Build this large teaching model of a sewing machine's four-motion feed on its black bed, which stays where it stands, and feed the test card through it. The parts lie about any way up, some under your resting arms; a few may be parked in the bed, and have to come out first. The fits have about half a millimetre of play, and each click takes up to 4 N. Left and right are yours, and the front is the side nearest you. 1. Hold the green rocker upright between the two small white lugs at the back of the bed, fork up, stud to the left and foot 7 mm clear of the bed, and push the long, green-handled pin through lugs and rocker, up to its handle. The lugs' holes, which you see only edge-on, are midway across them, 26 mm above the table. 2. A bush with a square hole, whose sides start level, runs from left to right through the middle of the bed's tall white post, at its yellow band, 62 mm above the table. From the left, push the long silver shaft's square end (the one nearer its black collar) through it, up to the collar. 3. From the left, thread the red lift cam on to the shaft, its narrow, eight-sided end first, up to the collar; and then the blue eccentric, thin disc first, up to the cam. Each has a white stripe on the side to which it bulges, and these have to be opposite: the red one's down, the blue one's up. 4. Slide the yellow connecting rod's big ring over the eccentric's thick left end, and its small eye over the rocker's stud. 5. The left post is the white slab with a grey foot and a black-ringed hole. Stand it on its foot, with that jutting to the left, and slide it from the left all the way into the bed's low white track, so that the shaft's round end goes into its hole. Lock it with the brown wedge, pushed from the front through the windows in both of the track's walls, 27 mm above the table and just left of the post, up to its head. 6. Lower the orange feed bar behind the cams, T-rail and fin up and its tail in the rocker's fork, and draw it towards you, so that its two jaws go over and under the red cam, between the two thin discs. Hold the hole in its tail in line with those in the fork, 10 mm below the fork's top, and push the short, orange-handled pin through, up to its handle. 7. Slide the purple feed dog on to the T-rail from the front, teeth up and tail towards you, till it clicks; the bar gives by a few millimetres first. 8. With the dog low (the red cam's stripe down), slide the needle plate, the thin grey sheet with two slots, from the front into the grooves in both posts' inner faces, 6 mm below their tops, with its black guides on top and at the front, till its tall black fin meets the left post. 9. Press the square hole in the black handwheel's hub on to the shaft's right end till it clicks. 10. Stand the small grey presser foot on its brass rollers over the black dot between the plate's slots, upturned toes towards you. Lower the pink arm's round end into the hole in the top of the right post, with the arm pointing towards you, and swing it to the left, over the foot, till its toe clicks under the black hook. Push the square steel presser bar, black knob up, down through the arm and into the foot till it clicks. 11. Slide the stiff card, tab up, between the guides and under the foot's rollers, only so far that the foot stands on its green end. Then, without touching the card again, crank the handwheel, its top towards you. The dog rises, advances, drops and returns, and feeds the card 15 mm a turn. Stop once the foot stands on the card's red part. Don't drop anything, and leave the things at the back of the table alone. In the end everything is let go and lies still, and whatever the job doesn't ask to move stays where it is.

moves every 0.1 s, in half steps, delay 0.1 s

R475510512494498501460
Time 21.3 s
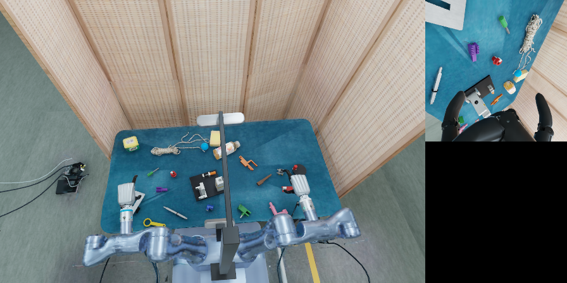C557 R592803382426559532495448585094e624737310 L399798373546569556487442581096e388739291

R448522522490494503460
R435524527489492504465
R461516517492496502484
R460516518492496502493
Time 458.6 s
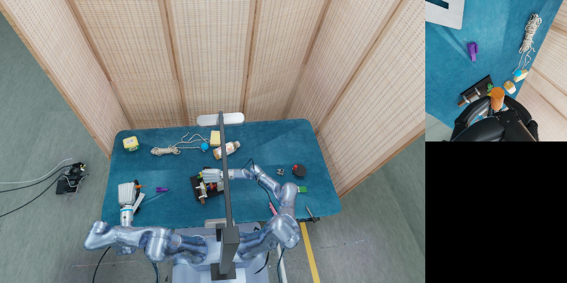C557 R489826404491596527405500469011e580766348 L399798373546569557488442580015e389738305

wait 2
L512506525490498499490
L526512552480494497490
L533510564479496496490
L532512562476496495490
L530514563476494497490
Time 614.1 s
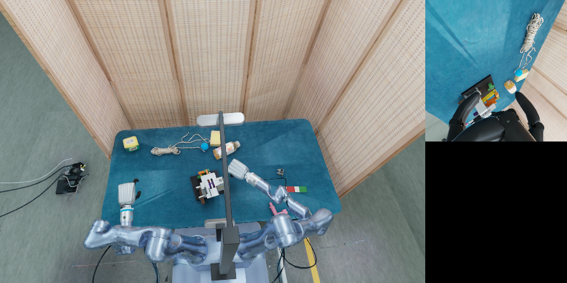C557 R524811403475596511414473544010e609767318 L399799373547569556488443581049e389739305

R487488510474528515495
R487488510473528513495
R487486510475528512495
R486486512475528512495
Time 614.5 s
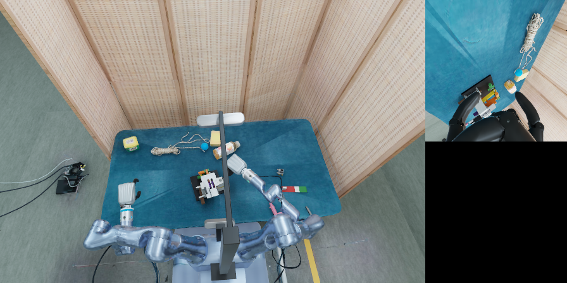C557 R521808405466594498428475565010e600776316 L399799373547569556488443581049e389739305

R486486512476528514495
R486486512476528511495e455512539
R485486510476526511495e466498551
R489482513479524507495
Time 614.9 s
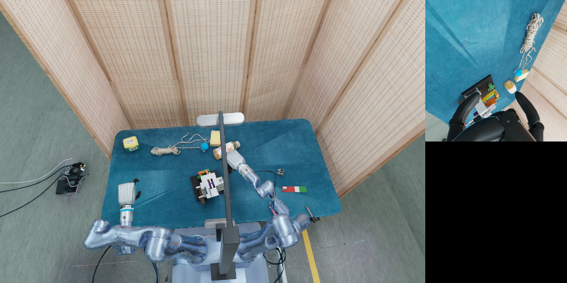C557 R518805407455589488446483582010e588782321 L399799373547569556488443581049e389739305

R486486512476526511495
R483486510475528512495
R478502505476526511495e475480553
R473512501482520508495e489476545
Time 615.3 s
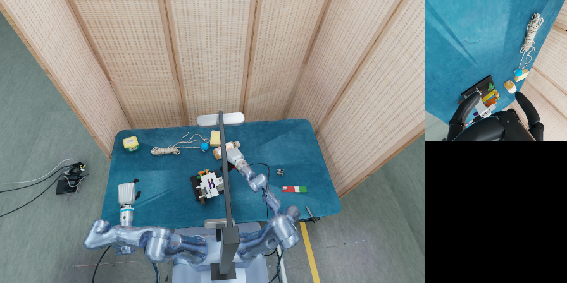C557 R514803409444581483464495593010e579781330 L399799373547569556488443581049e389739305

R487514501491510500495
R489512497
R490516494e513488511
R490516494e523482517
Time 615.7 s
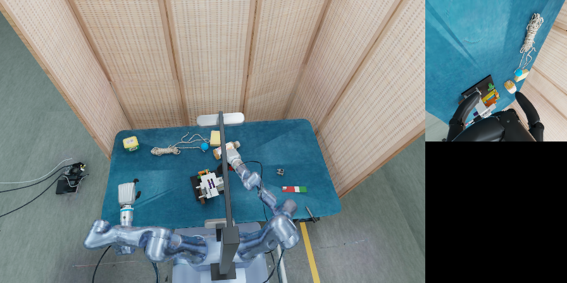C557 R511805409440578482471500596010e577779335 L399799373547569556488443581049e389739305

R497512499
R495510498
R494512497e512486514
R493512495e518478520
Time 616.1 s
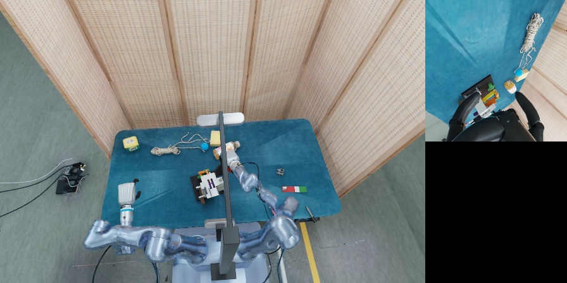C557 R509808408440578482471500596010e579777337 L399799373547569556488443581049e389739305

R500508500
hold
hold
hold
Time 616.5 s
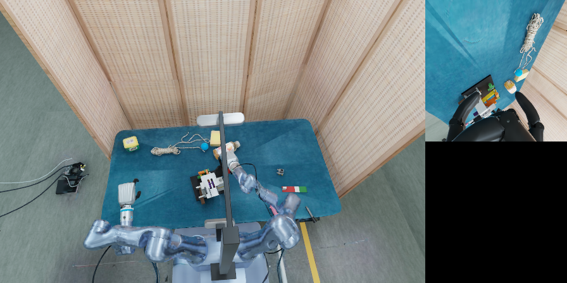C557 R508809407441579482471500596010e581775339 L399799373547569556488443581049e389739305

hold
R503500496
R503500489
R504500486e517484509
R504500486e521480513
R507500487
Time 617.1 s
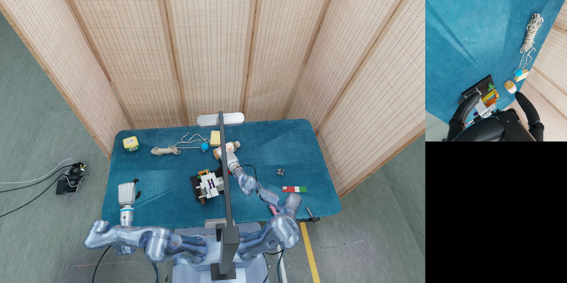C557 R509809406440578482471500596010e583774339 L399799373547569556488443581049e389739305

R506500485
R506502483
R505504481e515488506
R504506482e514484508
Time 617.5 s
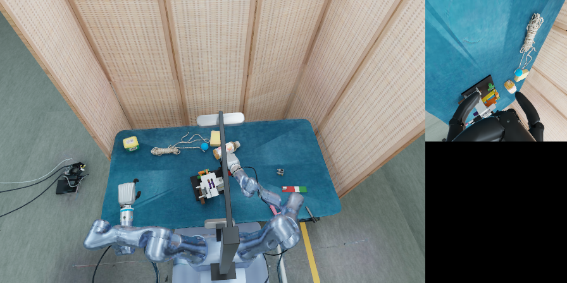C557 R510808403441579483471499596010e585773339 L399799373547569556488443581049e389739305

R505504484
R505504484
R506504483
R504504486
